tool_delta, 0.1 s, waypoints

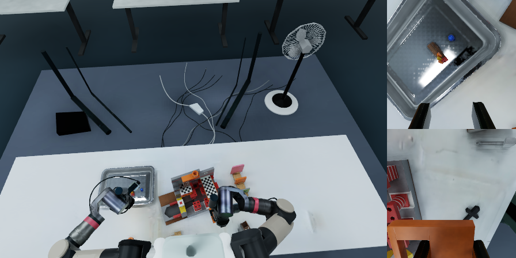R 112 1245 307, -4 100 -4, 28 -2 -96, 41. L -390 1257 413, -3 94 35, 76 25 -61, 45. Camera 1426, -1 82 57, 100 2 0

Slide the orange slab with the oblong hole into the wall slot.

R499496492501500499459 L499499500500500500501
